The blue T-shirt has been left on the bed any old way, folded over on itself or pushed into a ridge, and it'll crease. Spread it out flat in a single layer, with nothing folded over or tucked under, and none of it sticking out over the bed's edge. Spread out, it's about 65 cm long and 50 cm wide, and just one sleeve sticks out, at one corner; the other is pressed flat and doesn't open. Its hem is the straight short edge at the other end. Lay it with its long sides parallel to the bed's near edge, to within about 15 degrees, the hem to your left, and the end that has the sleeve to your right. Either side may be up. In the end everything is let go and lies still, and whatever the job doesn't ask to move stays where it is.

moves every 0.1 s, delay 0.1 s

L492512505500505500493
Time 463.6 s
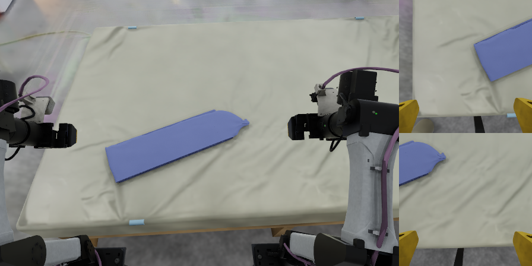C557 R574641346499587550600498504095 L396643341497589546600502503095

L483525510501510499493
L475541516501520499486
L473547521503529498490
L477547526506537498486
L481545528508541497491
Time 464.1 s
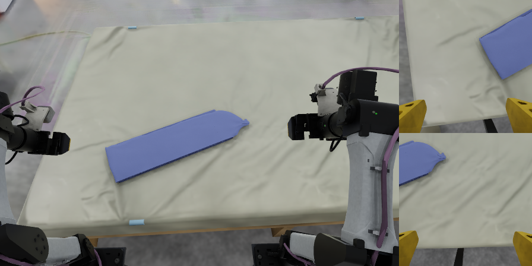C557 R574641346499587550600498504095 L385659344507591541599499486075

L486541526510544497486
L489539525510544497491
L491542522510544497494
L492545520509543496500
L493546520509540496500
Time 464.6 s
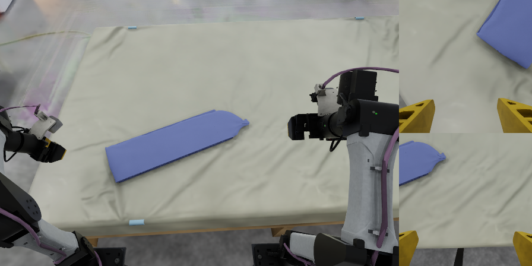C557 R574641346499587550600498504095 L378680352530589535581495442061

L492545521509538496500
L495537519509529497500
L497530516509520497500
L501514509507511497500
L502502506506506497500
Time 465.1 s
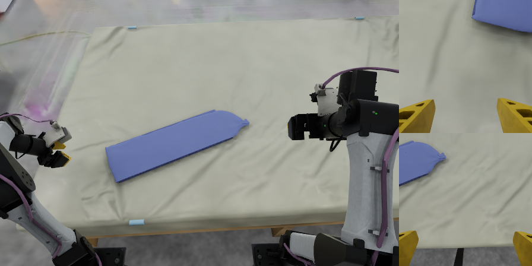C557 R574641346499587550600498504095 L374698359542587527557498418061

L504498502504503496500
L505497501502502495500
L506497500501501494500
L506497499501500494500
L506498498500500494500
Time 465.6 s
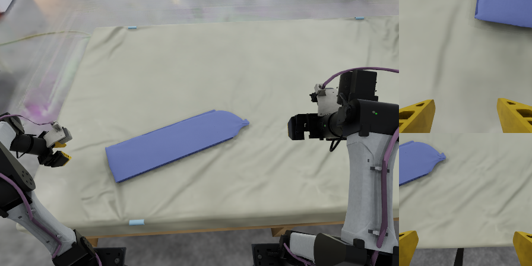C557 R574641346499587550600498504095 L374698360542586529555501416061

L504498498499500495500
L503499498499500497500
L502500499
hold
hold
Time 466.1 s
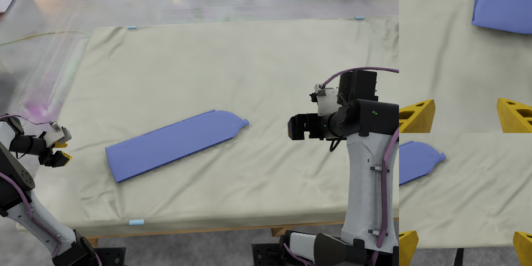C557 R574641346499587550600498504095 L375698360546584529555499417061

hold
L513495508499500500500
L525490517498501500500
L543483529497502499489
L557477539496503498489
L563478543494502497486
L564483541491501496492
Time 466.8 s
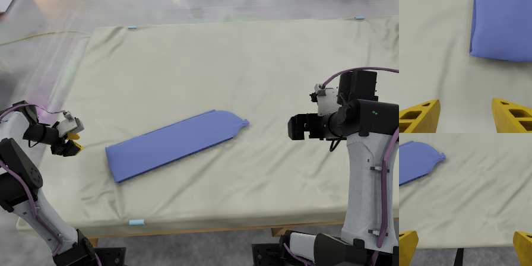C557 R574641346499587550600498504095 L391691370548584525549498413047

L564494538487501494485
L566501534484502493489
L559515524483503492494
L553526515483504492500
L535532501485502494500
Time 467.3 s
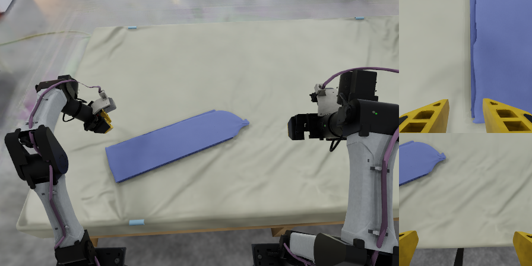C557 R574641346499587550600498504095 L416692385556583509540482410033

L522532496489500496500
L510519495494499498500
L505510498
L504505502
L503504502
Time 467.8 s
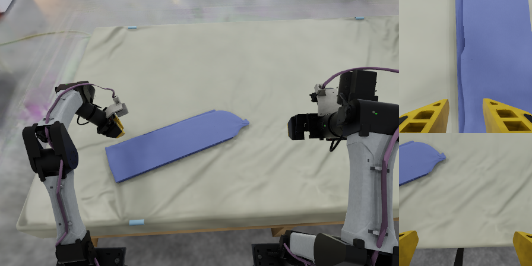C557 R574641346499587550600498504095 L421699383558581500538473412033

L503504502
L502504501
L501503501
L501502500
hold
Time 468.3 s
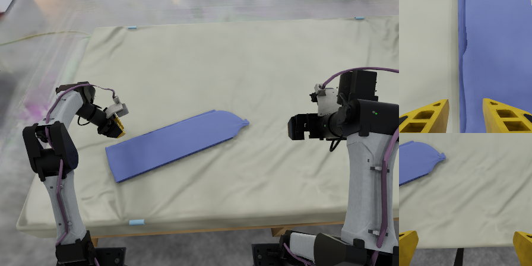C557 R574641346499587550600498504095 L421700384558581501540473412033

hold
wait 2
L502509496
L504517493
L504521492
L504515496503500501500
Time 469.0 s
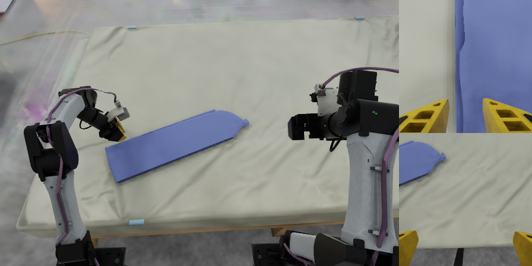C557 R574641346499587550600498504095 L422707380559581497539468414033

L502507502506500501500
L501502504507500501500
L500497505507500502500
L500499504506500502500
L500497503505500502467
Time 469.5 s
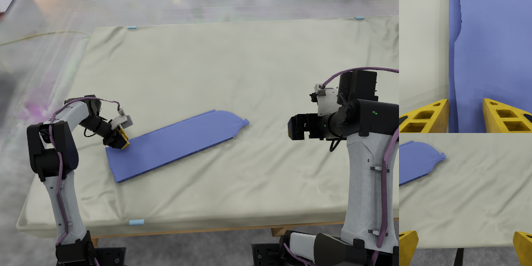C557 R574641346499587550600498504095 L423712379560580498540469414033

L500496503504500502467
L498501500503501504483
L497504499501501504492
L499501493501497504492
L502498488501493504492
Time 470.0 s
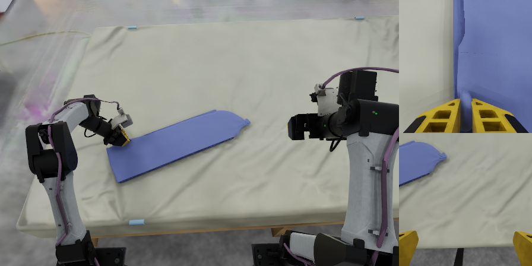C557 R574641346499587550600498504095 L424711380561579502540471413009

L507494479500485504492
L512493473498480504492
L516492472498476504492
L517490477500473505492
L518490484503471506492
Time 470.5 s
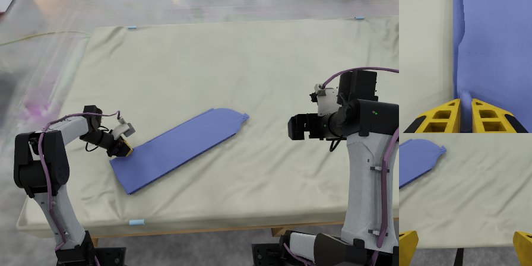C557 R574641346499587550600498504095 L431711365560580511557467424009

L519490488504469506492
L520491492505468505492
L521491494505466505492
L523491497505465504492
L524491498505464504492
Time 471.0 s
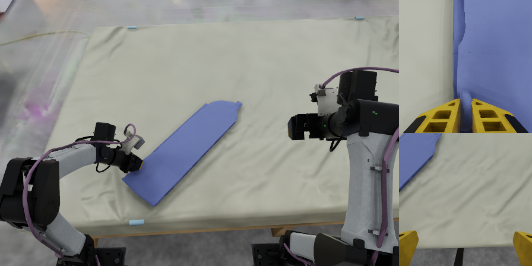C557 R574641346499587550600498504095 L443710352551582526578469445009

L526492499505463503492
L526492500505462503492
L527494501505462503492
L527496502504461502492
L525498504504462502492
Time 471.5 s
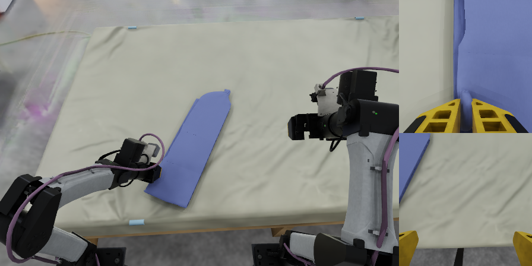C557 R574641346499587550600498504095 L460710345537583541592473472009

L522500506504462502492
L516500510504467502492
L511500510504471502492
L500500509503478502492
L493499508503484503492
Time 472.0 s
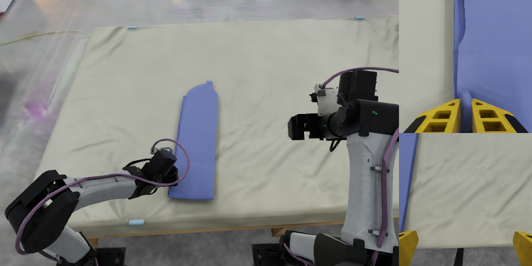C557 R574641346499587550600498504095 L472711344524582551596473499009

L489499507502489503492
L488499507502491504492
L488499507502492505492
L488499507503493505492
L489498507503494505492
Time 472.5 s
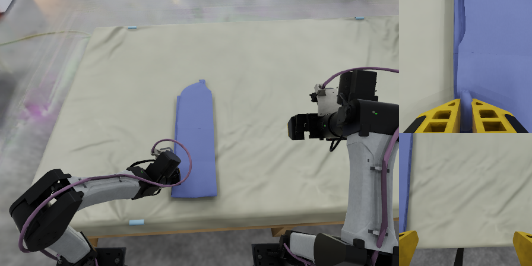C557 R574641346499587550600498504095 L473711344522582552596472504009

L490498506503495504492
L492499505502497503492
L495499503
L498499502
L499499502
